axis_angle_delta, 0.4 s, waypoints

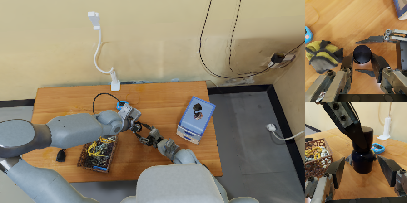R 475 99 104, 68 71 -21, 72 -69 0, 59. L 474 99 146, 34 -33 -88, -69 -72 0, 29. Camera -9 46 1216, 50 -3 -87, -7 -100 -1

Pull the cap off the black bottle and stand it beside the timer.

right position: 0.2 0.2 -0.1; rotation: -0.11 0.60 0.79 0.1; gripper: 0.6
left position: 0.0 0.0 0.0; rotation: 0.29 -0.73 0.62 0.1; gripper: 0.0
